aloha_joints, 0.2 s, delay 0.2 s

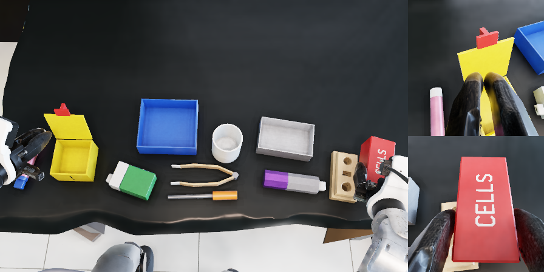R joints -18 -38 -19 9 17 49 21, 358 -324 88, 81 -3 -59, -5 -100 -2, 46. L joints 17 44 27 -25 -42 45 -19, 266 282 132, 83 -15 -54, -16 -99 3, 0. Camera 91 -61 740, 37 9 -92, 24 -97 0
[0.301, 0.761, 0.474, -0.429, -0.739, 0.791, -0.338, 0.00, -0.322, -0.657, -0.327, 0.165, 0.292, 0.857, 0.362, 0.66]

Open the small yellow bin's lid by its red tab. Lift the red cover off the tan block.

[0.270, 0.939, 0.547, -0.310, -0.839, 1.013, -0.394, 0.00, -0.452, -0.663, -0.368, 0.555, 0.227, 0.638, 0.309, 0.50]
